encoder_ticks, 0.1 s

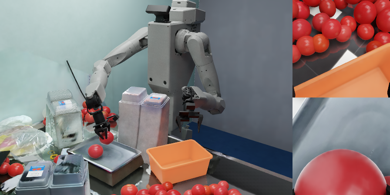R joints -63 -16 77 57 4 2 68, 693 73 161, -5 41 -91, 81 55 20, 66. L joints -9 19 15 -122 60 54 -59, 501 478 262, 62 46 -64, 60 -80 0, 89. Torso joints -179. Base. Head 0 54. Camera 1649 1141 913, -73 -60 -34, -63 77 0
1328,1867,2922,2702,2096,2065,2819,66,1950,2263,2221,662,2736,2666,1372,89,-179,0,0,2048,2048,2665

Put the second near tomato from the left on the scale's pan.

1338,1879,2930,2675,2102,2075,2813,55,1950,2263,2221,662,2736,2666,1372,89,-179,0,0,2048,2048,2665
